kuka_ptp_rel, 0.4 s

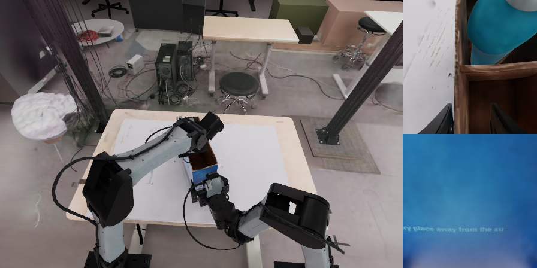R joints 64 118 38 65 41 8, 293 38 68, 91 37 -19, 39 -92 2, 98. L joints -39 108 95 -60 -31 -56, 378 112 159, 52 24 -82, 37 -93 -3, 31. Camera -90 50 796, 64 1 -77, 4 -100 2

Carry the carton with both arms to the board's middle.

R: PTP_REL {A1 4.87, A2 -7.43, A3 -5.97, A4 -2.54, A5 4.74, A6 1.58}
R: GRIP(98.2)
L: PTP_REL {A1 -2.28, A2 -7.50, A3 2.74, A4 -11.49, A5 -0.85, A6 -2.44}
L: GRIP(56.7)
